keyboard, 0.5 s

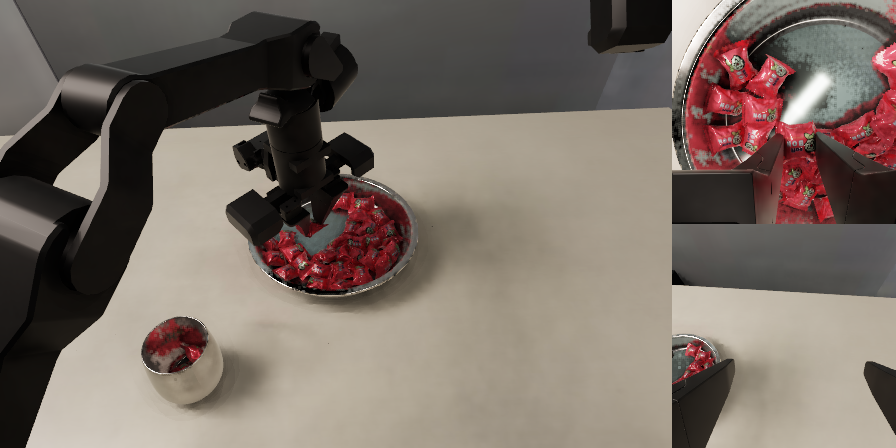R 262 154 381, -8 63 77, 99 1 10, 86. L -44 407 414, 4 100 8, 74 -8 67, 18. Camera 464, -2 70 71, 100 3 0

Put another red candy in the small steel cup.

L> a13 r11 s14 e1 x5
